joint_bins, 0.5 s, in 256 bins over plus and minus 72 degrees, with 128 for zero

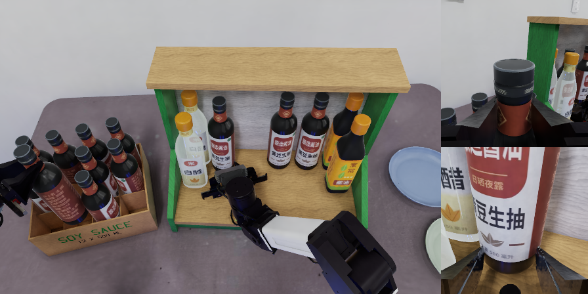R joints 40 128 75 37 22 5, 496 36 91, 92 29 -27, 30 -95 0, 47. L joints 45 80 57 26 81 -5, 354 406 327, 81 -58 -1, -58 -81 6, 28. Camera -21 3 871, 60 5 -80, 2 -100 -5

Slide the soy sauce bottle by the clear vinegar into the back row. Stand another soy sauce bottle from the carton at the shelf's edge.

126 131 133 126 126 128 134 128 128 129 124 128 130 28
